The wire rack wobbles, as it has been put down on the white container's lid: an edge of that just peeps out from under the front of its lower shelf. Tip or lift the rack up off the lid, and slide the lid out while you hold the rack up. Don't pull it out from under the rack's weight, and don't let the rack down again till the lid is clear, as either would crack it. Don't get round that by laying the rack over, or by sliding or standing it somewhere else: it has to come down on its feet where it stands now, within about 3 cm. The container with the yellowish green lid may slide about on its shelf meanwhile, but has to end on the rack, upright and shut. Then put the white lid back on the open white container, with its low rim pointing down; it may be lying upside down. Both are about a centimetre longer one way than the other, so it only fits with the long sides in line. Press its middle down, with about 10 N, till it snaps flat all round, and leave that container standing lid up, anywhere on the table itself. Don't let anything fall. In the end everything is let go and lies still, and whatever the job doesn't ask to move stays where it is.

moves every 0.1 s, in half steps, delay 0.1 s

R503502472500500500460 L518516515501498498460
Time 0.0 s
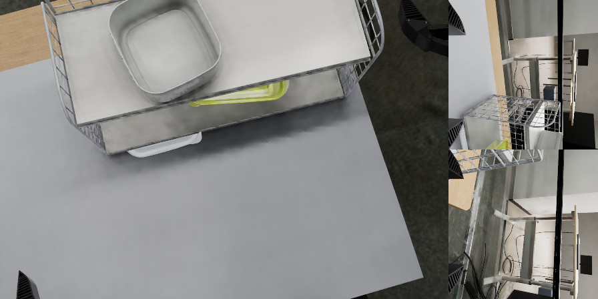C581 R569699342452528583587502550094e597691204 L425699247502528596600498499095e468654120

R507504443502500501460 L534532530501496498460
R510508408502500501460e526462397 L557552549501494496460e478526514
R512510388501502498460e535444377 L571562560502492494460e470536520
R510516377499500496460 L585568562503494492471
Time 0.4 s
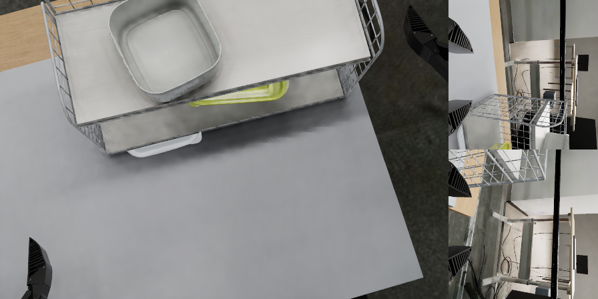C581 R571700326452527584587501549050e598685190 L434708255497528596600497504050e468659123

R502512376500500500470 L581566565503492492480
R474512390500498500481e511422398 L579566567503492492491e494562544
R445514399500496500493e523420419 L579566567502492494500e483560549
R408512423500492500500 L582568564502494494500
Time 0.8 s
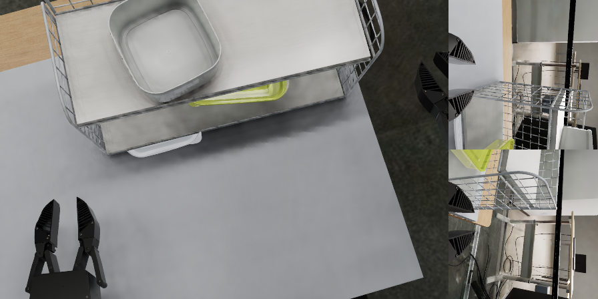C581 R566701305452525584587499550021e600673170 L449722267491527596599494511031e468670132

R391512442497492501500 L581566565503494492500
R381502460499490504500e522488499 L567556556502494494500e502552558
R382504462499490502500e537496515 L554544548501494496500e483542551
R378504461500488500500 L532524525
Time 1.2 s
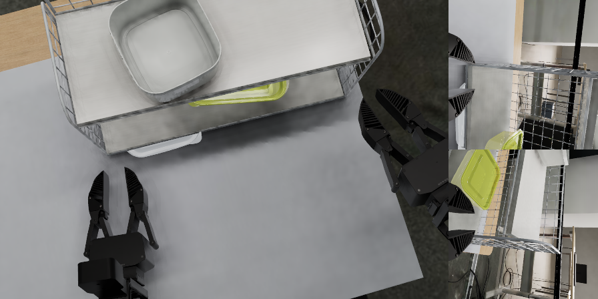C581 R545703296448526581584499554021e602668166 L462734278487526596598491516031e468680141

R377504463499490504500 L514508509
R398500472499492504500e515520530 Le458502505
R417502476499494502500e529520539 Le447502506
R453500484500494500500 L503498503
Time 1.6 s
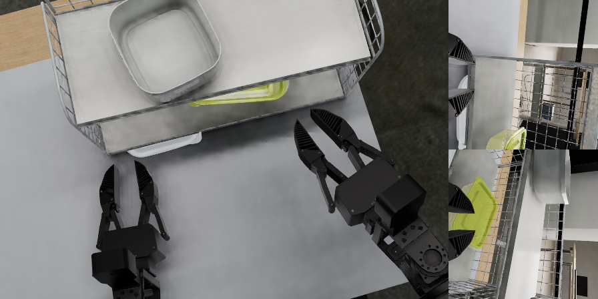C581 R525704290444526578581500558021e604670170 L463735279487526596598491516031e465682144

R481500494 L506500502
hold
hold
hold
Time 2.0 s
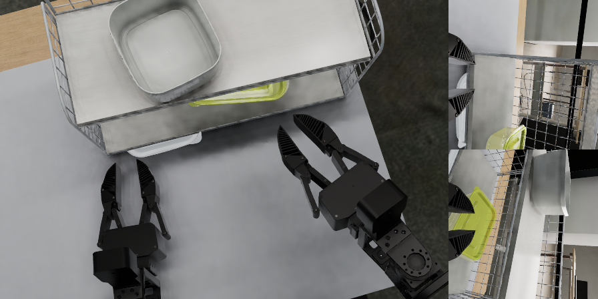C581 R522704289443526578581500559021e606672172 L464735279488526596598490515031e462682144

hold
hold
hold
hold
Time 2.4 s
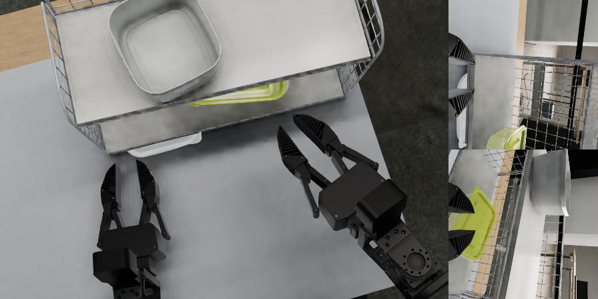C581 R522704289443526578580500559021e605673174 L464735279488526596598490515031e461682144

hold
R485500518
R473500537
R454496561e491558577 Le471500505
R446496573e490566600 Le464500507
R448484567
